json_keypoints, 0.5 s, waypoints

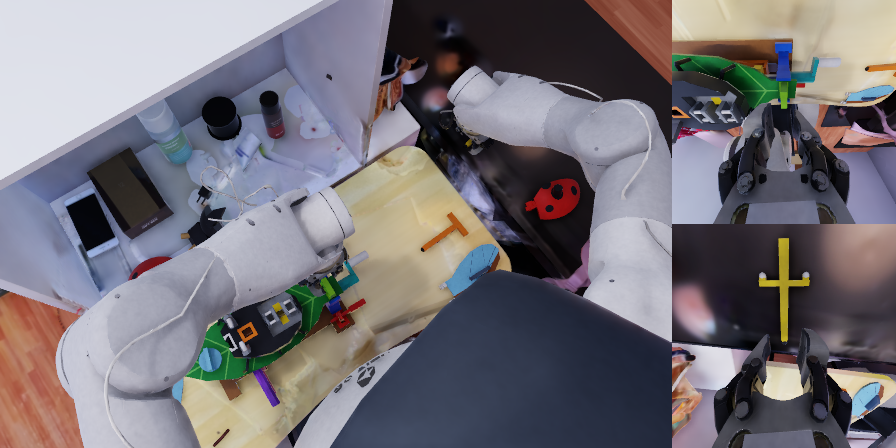R 415 -525 25, 4 -25 -97, -99 -14 0, 37. L 312 -61 176, -9 0 -100, -3 -100 0, 26. Camera 131 39 1150, 25 -17 -95, -57 -82 0
{"right": {"points": [410.6, -495.5, 141.1, 443.2, -521.2, 24.9, 386.7, -529.3, 24.9]}, "left": {"points": [323.3, -61.0, 295.0, 311.7, -83.6, 175.5, 313.3, -37.7, 175.5]}}

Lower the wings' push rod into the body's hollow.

{"right": {"points": [411.0, -500.4, 126.3, 442.8, -526.5, 10.2, 387.2, -534.5, 10.3]}, "left": {"points": [323.4, -60.7, 295.3, 311.9, -83.9, 175.8, 313.6, -36.9, 175.7]}}
